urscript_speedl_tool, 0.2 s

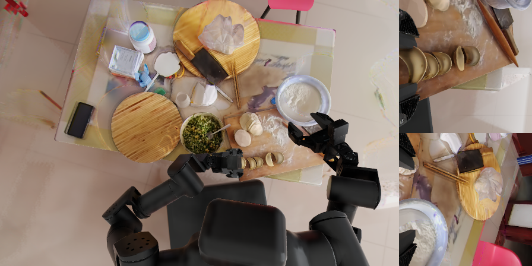R 377 890 200, -31 58 75, 92 0 38, 82. L 179 1038 28, 72 69 0, 0 0 -100, 47. Camera 1149, 0 99 15, 100 0 0

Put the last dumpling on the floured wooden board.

speedl(in_tool([0.000, 0.000, 0.000, 0.00, 0.00, 0.00]), a=5) # right
rq_move(0) # right
speedl(in_tool([-0.060, 0.023, 0.171, -0.18, 0.01, 0.18]), a=5) # left
rq_move(116) # left
